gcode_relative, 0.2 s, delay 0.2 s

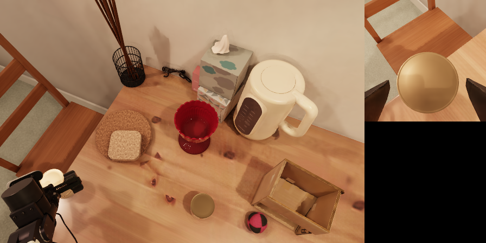R 318 391 99, 43 54 -72, 78 -63 -1, 85. Camera 313 -6 784, 42 17 -89, 37 -93 -1

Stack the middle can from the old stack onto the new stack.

G91 G1 X0.6 Y0.3 Z-1.6 A-0.1 B-0.3 C0.0 S53.2
